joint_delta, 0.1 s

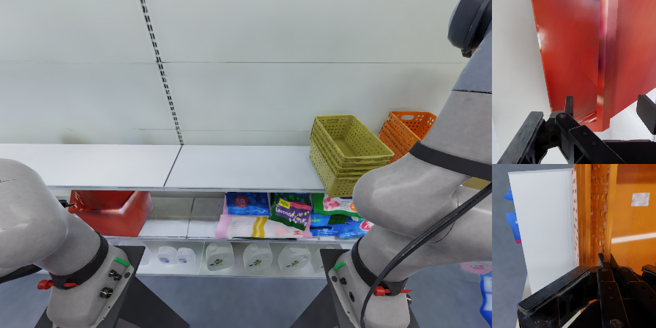R joints -21 21 -28 -100 16 108 -51, 431 -786 209, -6 20 -98, 7 98 19, 3. L joints -39 -71 138 -153 12 194 14, 255 689 -90, 75 -1 -67, -67 -1 -75, 68. Camera -208 -53 638, 73 2 -69, 2 -100 -1

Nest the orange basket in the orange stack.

R488527508503521522468497 L500500500500500500500499
